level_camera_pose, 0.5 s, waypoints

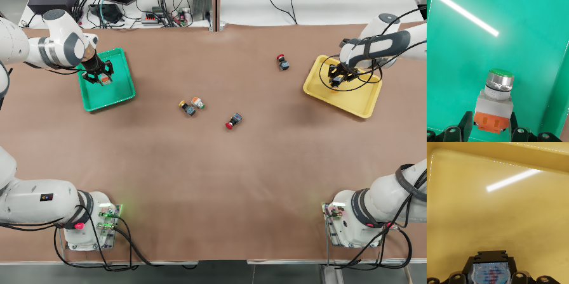R 588 888 639, -1 100 -1, 96 0 -29, 35. L -522 857 627, -1 100 -2, 82 2 57, 40. Camera 934, -1 94 34, 100 1 0
R647722410499600499596500471035 L369714407499600498582502557040

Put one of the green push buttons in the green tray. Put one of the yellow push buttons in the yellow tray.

R649727412500600499597500474008 L367727409499600500582501557000
